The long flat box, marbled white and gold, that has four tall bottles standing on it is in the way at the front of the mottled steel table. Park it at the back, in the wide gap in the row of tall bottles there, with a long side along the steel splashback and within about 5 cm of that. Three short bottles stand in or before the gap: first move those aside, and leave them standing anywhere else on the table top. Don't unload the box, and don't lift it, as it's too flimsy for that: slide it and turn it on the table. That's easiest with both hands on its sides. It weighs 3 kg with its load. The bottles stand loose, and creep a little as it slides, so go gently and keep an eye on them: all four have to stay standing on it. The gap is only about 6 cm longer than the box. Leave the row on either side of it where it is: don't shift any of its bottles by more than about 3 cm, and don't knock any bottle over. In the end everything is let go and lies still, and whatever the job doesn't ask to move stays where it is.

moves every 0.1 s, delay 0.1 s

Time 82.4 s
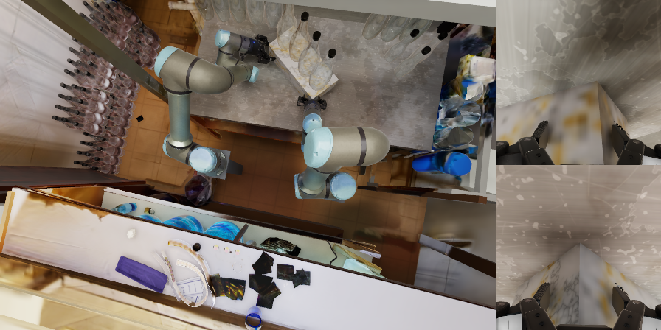C584 R557808354511575565401500516070 L510808415579561509489499599071

R508497507501497500500 L505500497499498500500
R508497507501496500500 L505499497500498499500
R508497507502497500500 L505500497500497500500
R508498507502496500500 L504499497500497500500
R508498507502497500500 L504500497499497500500
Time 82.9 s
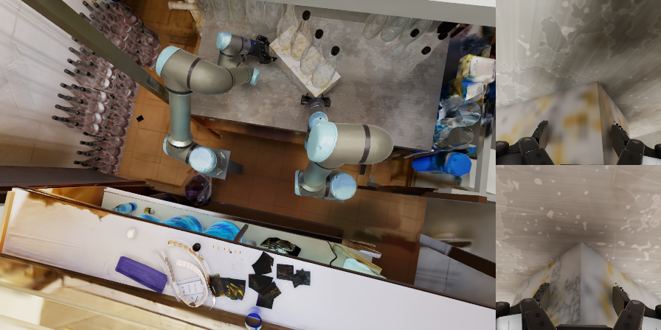C584 R561808356508575566401501511071 L511808415578561513484499599072

R507498507501496500500 L504499497499497500500
R507498507501496500500 L505499498
R508498508501496500500 L505500498500498500500
R508497508502497500500 L505499498500497499500
R510497511502495500500 L505499498500497499500
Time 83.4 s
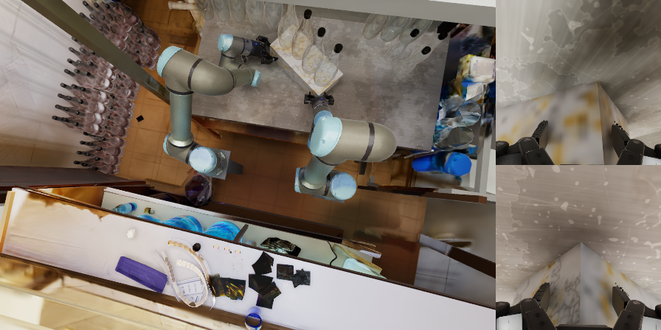C584 R564808359505574567400501506070 L512808415577561517479500598072

R507497509502496501500 L504500497499497500500
R508498509502496500500 L505500497499498500500
R508498509502496500500 L505500497499497500500
R509498510502496500500 L505500497500497500500
R512497514502495500500 L504500498500497500500
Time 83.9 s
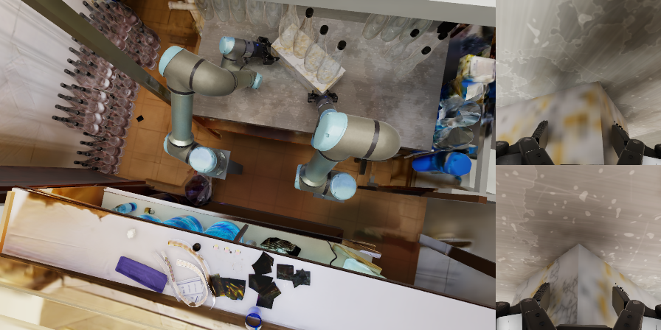C584 R568808361501573568400501501070 L513808415576561521474500596072

R507497509501496500500 L504499498500497500500
R507497509502496500500 L505499497
R508497509502496500500 L505499497499497500500
R507497509502496500500 L505499497499497500500
R508498509501496500500 L505499497499497500500
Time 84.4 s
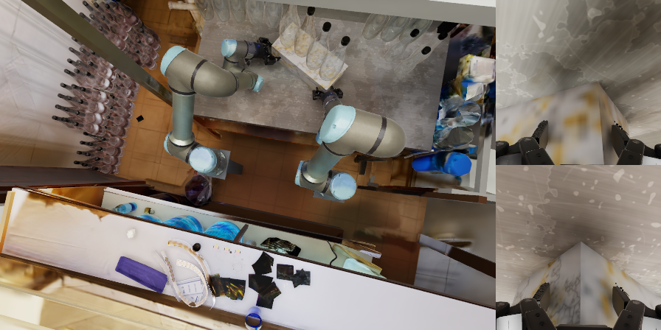C584 R573808365497572569400501495071 L514808415575562525468500595071

R509497511502495500500 L505499498500497500500
R510498512502495501500 L506499498500496500500
R510498513502494501500 L506499498500495500500
R511497515502494500500 L505499498
R507498512502494500500 L504498498500498500500
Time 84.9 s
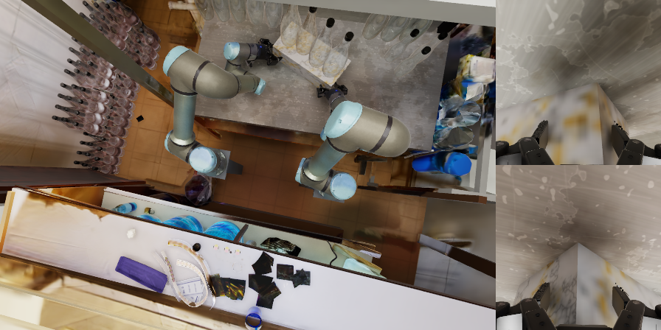C584 R576808368494572569400500491070 L516808416572562530462500592071

R515496523503491500500 L505498498500497500500
R508498512502494501500 L506498498499496500500
R506498509501496501500 L506498498
R506498509502496501500 L505498498500498500500
R507498510502496500500 L506498498500497500500
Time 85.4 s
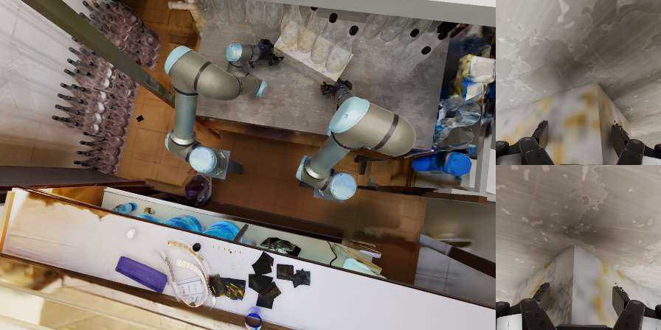C584 R581808374488571570401500483070 L517808416570563533457500590071

R509498513502495500500 L506498498500495500500
R505498509501496500500 L505498498500497499500
R505498509501496500500 L505498498500497499500
R506498510502495500500 L506498498500497500500
R509498513502494500500 L507499498500496500500
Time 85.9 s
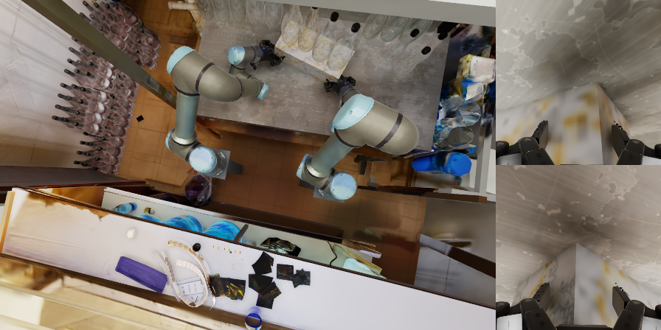C584 R585808378484570570403500477070 L518808416568563538451500587071

R505498510501496501500 L505499498
R505499510501496501500 L505498498499498499500
R505499511501496501500 L505499499499497500500
R508499513502494500500 L506499499499495500500
R504498509501496500500 L505499498
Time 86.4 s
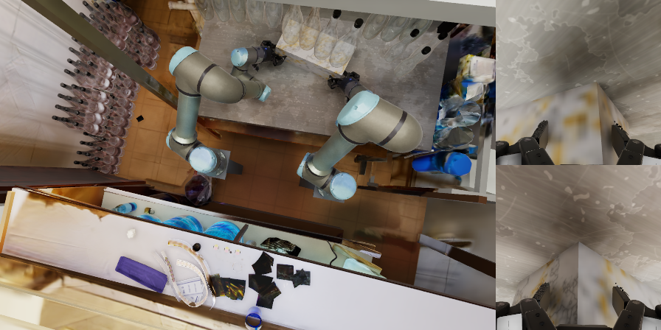C584 R588808382479569570404500472070 L519808416565564541447500585071

R505498509502496500500 L505498498500497500500
R505498511501496501500 L505498498500497500500
R507498514502494501500 L506498499500496500500
R504498510501496501500 L505498499
R504499510502496500500 L505498499500497500500
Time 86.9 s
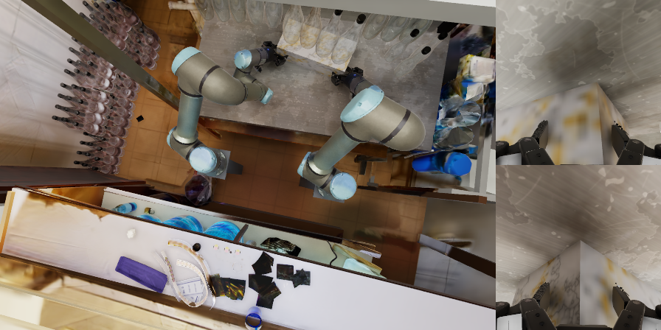C584 R592808388474568569406500465071 L521808417562564546441500581071

R505499511501496500500 L506498499500497500500
R507499515502495500500 L506498499500496500500
R504499512501495501500 L505498499
R506499519502493501500 L505498499499497499500
R503499510501495501500 L506498499499496499500
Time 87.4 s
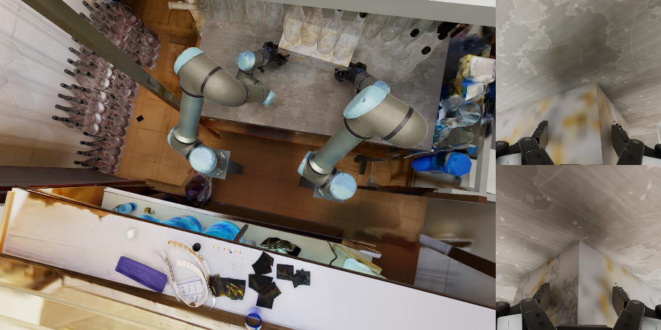C584 R595808393470566569409501460070 L522808417559565549437499577071

R505499514501495501500 L507498500500495499500
R503498510501496500500 L506498499
R502498510501496501500 L505498499500498500500
R503498512501496501500 L505499499499497500500
R505498515502495501500 L506499500499496500500
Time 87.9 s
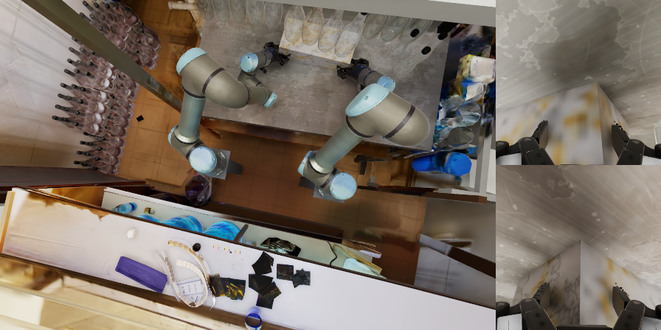C584 R597808397465566567411500454071 L523808418556565552432500573071

R503499511501496500500 L506498500
R502499510501496500500 L506498500500498500500
R502499512500496500500 L506498501500497500500
R503498518501494500500 L506498502500496499500
R501499510501496501500 L505498501
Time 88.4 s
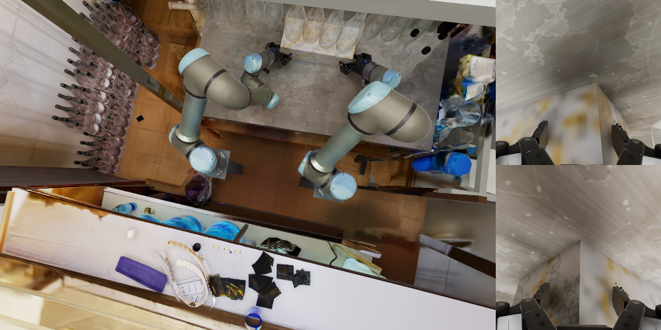C584 R600808403461565565414500449071 L525808418552565555428500569071

R500499511501497501500 L505498503500498499500
R501499512500497501500 L506498504500498500500
R502499516500497500500 L507498506500497500500
R500499511 L506498504
R499499512 L505499507
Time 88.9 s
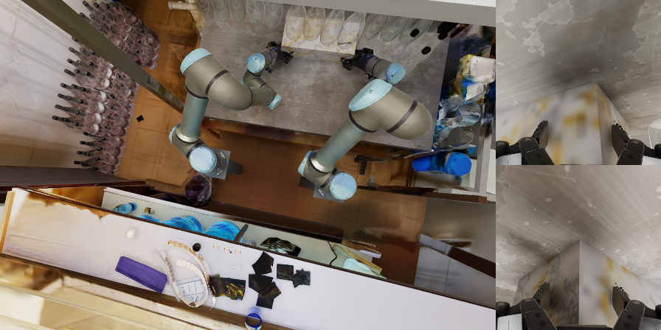C584 R602808407459565564416500446070 L526808420550565557425500566071

R500498521 L505499511
R499499514 L505499513
R498499513 L505498511
R498500511 L504498510
R498500510 L505498510
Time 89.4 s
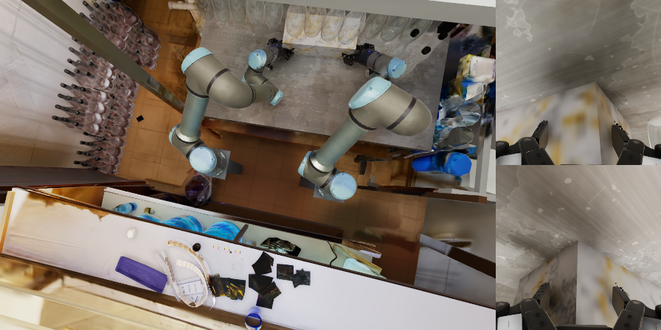C584 R603807414458565564416500445070 L527808425549565557424500565072

R498500509 L505498509
R498499509 L504499508
R497499508 L504499507
R497499507 L503498507
R497500505 L503498505
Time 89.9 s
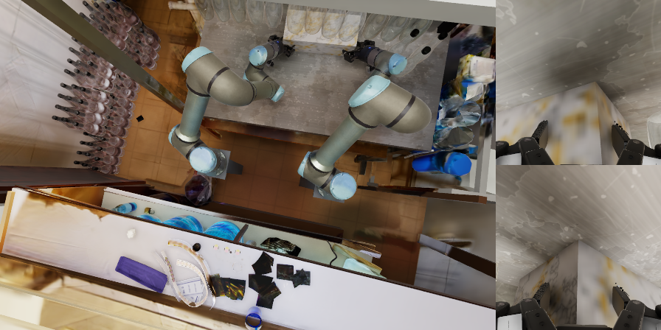C584 R604807418458565564416500445070 L528808429549565557424500565072

R497500505 L503498504
R497500505 L503499504
R497499505 L503499504
R497499505 L503499504
R497499504 L503498504
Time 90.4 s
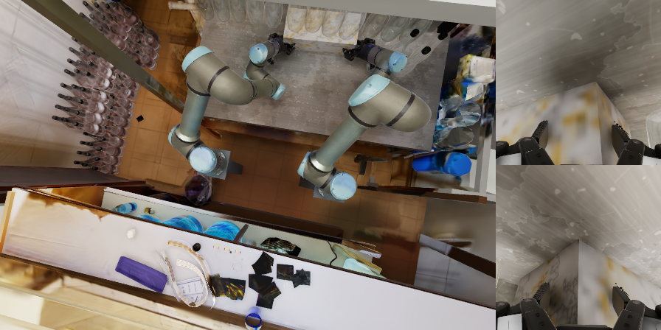C584 R604808420458565564416500445070 L529808431549565557424500565072

R497499504 L503498503
R496500503 L503498503
R496500503 L503499502
R496500503 L503499502
R497500503 L503499502
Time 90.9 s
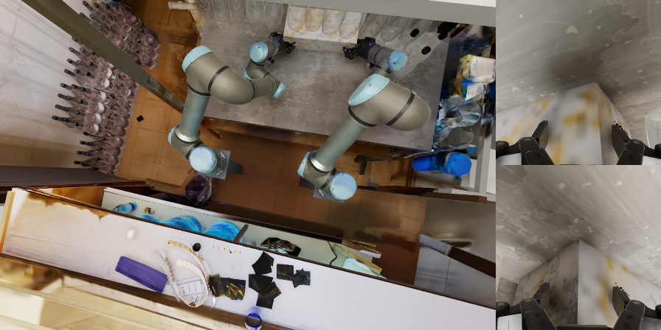C584 R604808422458565564416500445071 L529808433549565557424500565072

R497500503 L503499502
R497499503 L503498502
R496499503 L503498502
R496499503 L503499503
R496500503 L503499503
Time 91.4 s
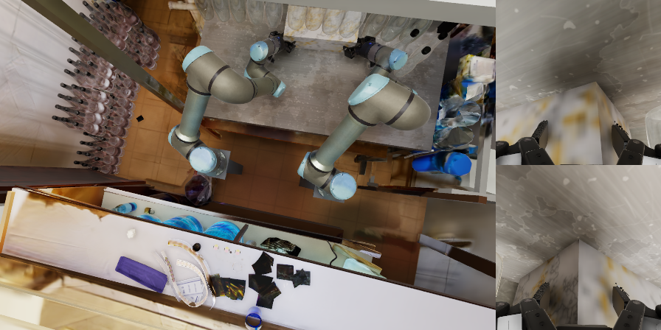C584 R605808423458565564416500445071 L529808434549565557424500565072

R497500503 L503499502
R496500503 L503498501
R496499501 L502498500
R496499501 L502499500
R496499500 L502499499
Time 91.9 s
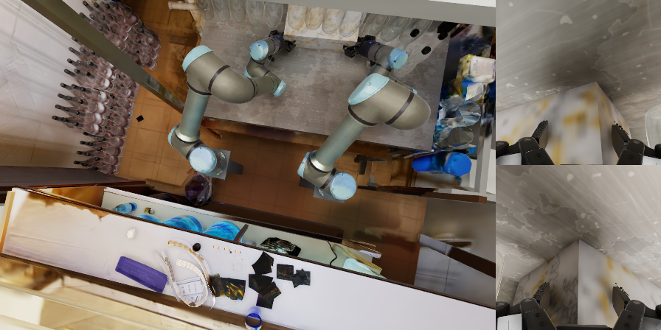C584 R605808424458565564416500445071 L529808435549565557424500565072

R496500500 L502498499
R496499500 L502498499
R496499500 L502499499
R496499500 L502499499
R496499500 L502499499
R496499500 L502498499
R496499500 L502498499
R496499500 L502499499
R496500500 L502499499
R500499498 L498498499
R505499495 L493498498
R506495487 L488494491
R506490480 L486490485
R504480468500499500509 L483481472501500499509
R504475460500499500509 L482475464501500499509
R504471455501500500513 L481471459500500500514
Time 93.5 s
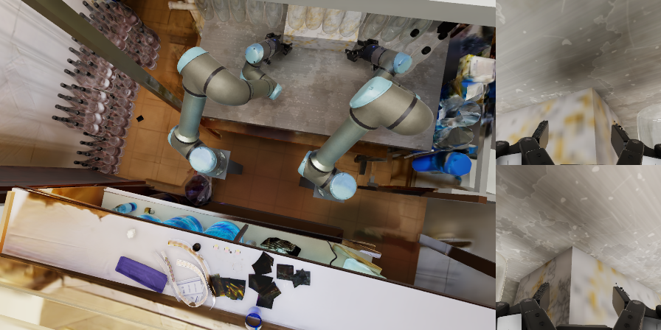C584 R607804415457565563417500444075 L524804428550565557425500566075

R503473456501500500505 L481472460500500500506
R503479466500500500507 L485479469500500500508
R502484476 L489485478
R501492489 L496493491
R500496495 L498497496
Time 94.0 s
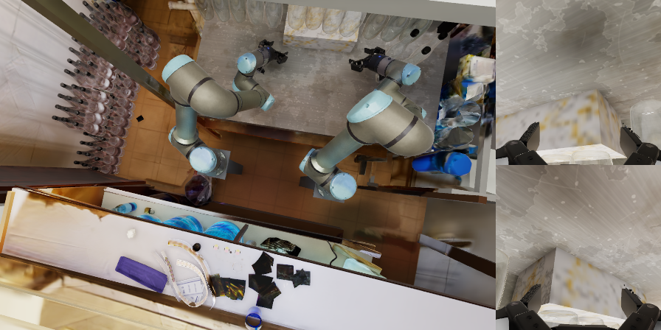C584 R608795400457565563417500444087 L517795414550565557425500566087

hold
hold
hold
hold
hold
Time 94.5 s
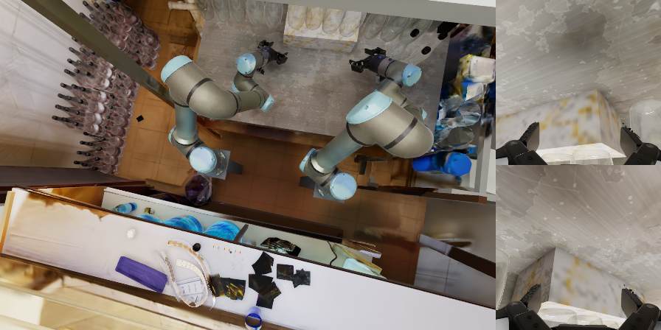C584 R608794399457565563417500444087 L517794413550565557425500566088

hold
hold
hold
hold
hold
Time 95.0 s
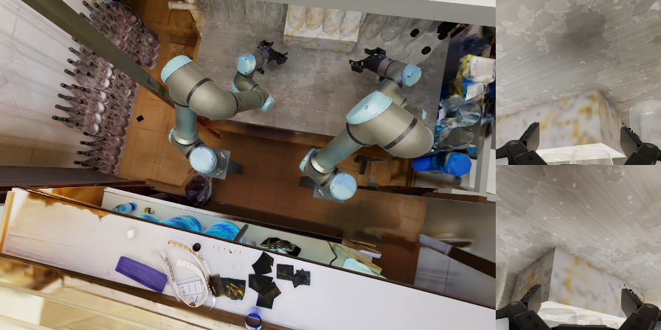C584 R608794399457565563417500444087 L517794413550565557425500566088

hold
hold
hold
hold
hold
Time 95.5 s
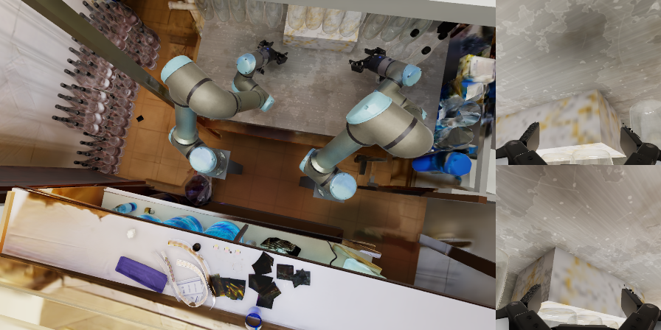C584 R608794399457565563417500444087 L517794413550565557425500566088

done
